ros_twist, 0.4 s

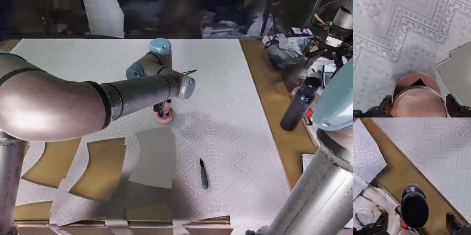R 629 -501 293, 0 0 -100, 70 72 0, 87. L 669 59 64, 0 1 -100, -92 39 0, 83. Camera 3 -4 760, 66 1 -75, 1 -100 0

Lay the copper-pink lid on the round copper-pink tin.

right_twist: {linear: {x: 0.000, y: 0.000, z: 0.000}, angular: {x: 0.00, y: 0.00, z: 0.00}}
right_gripper: {position: 0.087}
left_twist: {linear: {x: 0.002, y: 0.003, z: 0.000}, angular: {x: 0.00, y: 0.00, z: 0.00}}
left_gripper: {position: 0.042}
